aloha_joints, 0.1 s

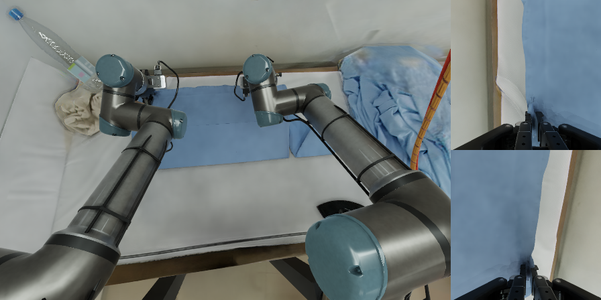R joints 99 -43 69 -136 -119 101, 824 -204 108, 37 -43 -82, 91 -2 42, 9. L joints 75 -50 79 -143 -84 -103, 829 278 109, 41 0 -91, -91 2 -41, 9. Camera 367 65 782, 28 -8 -96, -10 -99 5
[1.302, -0.872, 1.377, -2.488, -1.461, -1.799, 0.11, 1.728, -0.756, 1.211, -2.370, -2.074, 1.759, 0.11]

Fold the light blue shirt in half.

[1.305, -0.829, 1.352, -2.509, -1.465, -1.794, 0.00, 1.725, -0.713, 1.183, -2.389, -2.071, 1.754, 0.00]
